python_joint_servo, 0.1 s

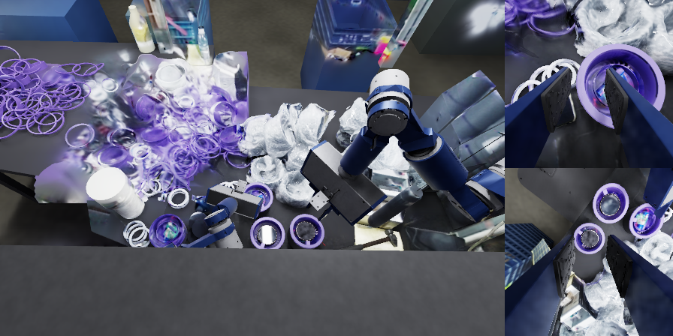R joints -47 74 43 -114 56 123 -57, 334 -178 328, -5 6 -100, 80 60 -1, 32. L joints -83 -109 147 -74 43 59 -49, 475 2 116, 58 -20 -79, -31 -95 1, 33. Torso joints 692. Base. Head 0 60. Camera 119 -3 876, 51 -2 -86, 1 -100 3
right.servo_j([-0.818, 1.296, 0.749, -1.985, 0.979, 2.147, -0.991])
right.gripper.move(0.032)
left.servo_j([-1.446, -1.911, 2.566, -1.296, 0.759, 1.032, -0.850])
left.gripper.move(0.033)
torso.move(0.692)
base.move(0.000, 0.000, 0.000)
head.move(0.000, 1.049)

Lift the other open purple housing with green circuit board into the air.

right.gripper.move(0.031)
left.servo_j([-1.473, -1.914, 2.565, -1.268, 0.761, 1.046, -0.885])
left.gripper.move(0.034)
head.move(0.000, 1.048)
